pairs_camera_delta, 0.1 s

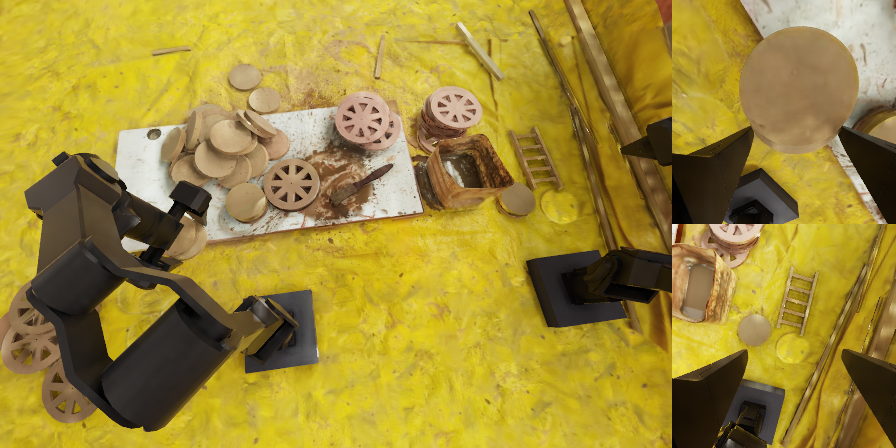R 512 -136 457, -11 3 99, 93 -36 11, 86. L -284 37 549, 4 30 95, 43 -87 26, 75. Camera 609, -1 -30 -95

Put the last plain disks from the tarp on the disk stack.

R: position x=+0 y=+0 z=+0 grip=-1 | L: position x=+40 y=-31 z=+4 rotation rx=+0.3 ry=+6.7 rz=+24.2 grip=-40
